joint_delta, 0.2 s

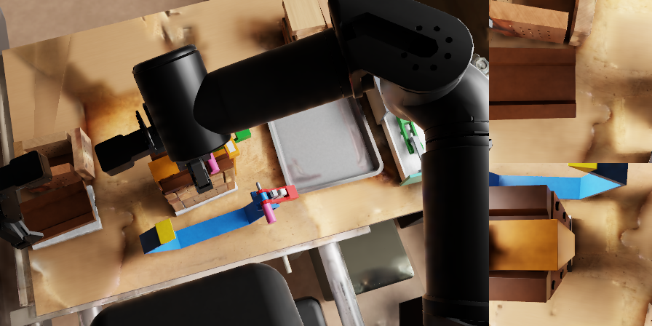R joints -101 -17 108 -106 -61 70 34, 395 -21 145, -1 0 -100, 99 15 -1, 103. L joints -91 69 -110 -118 29 46 -48, 396 281 97, 2 -21 -98, -99 -11 0, 94. Camera 118 -40 932, 30 -8 -95, -27 -96 0

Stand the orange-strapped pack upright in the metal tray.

R511502503504502498492499
